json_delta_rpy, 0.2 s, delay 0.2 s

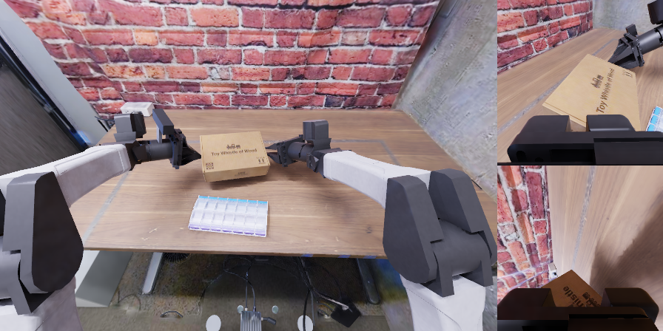R 603 -27 97, 72 49 -49, -47 -16 -87, 17. L 553 201 115, 54 -77 -33, -82 -58 -1, 0. Camera 109 21 544, 69 2 -73, 2 -100 -2

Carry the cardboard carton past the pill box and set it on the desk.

{"right": {"position": {"x": 0.4, "y": 5.7, "z": -8.6}, "rotation": {"roll": -0.5, "pitch": 1.4, "yaw": -1.2}, "grip": 0.24}, "left": {"position": {"x": 3.3, "y": 11.1, "z": -4.1}, "rotation": {"roll": -0.4, "pitch": 0.2, "yaw": 0.5}}}
